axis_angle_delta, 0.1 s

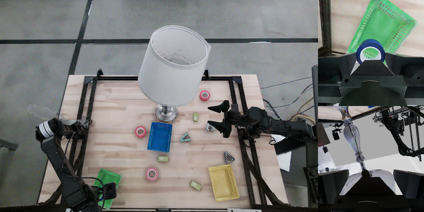R 39 -222 201, 19 98 3, -95 17 28, 79. L -301 290 106, 1 1 -100, 20 -98 0, 58. Camera -311 9 1052, 42 1 -91, 1 -100 -1

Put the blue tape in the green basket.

left position: 0.0 -0.1 -0.1; rotation: -0.27 -0.90 -0.33 0.3; gripper: 1.8
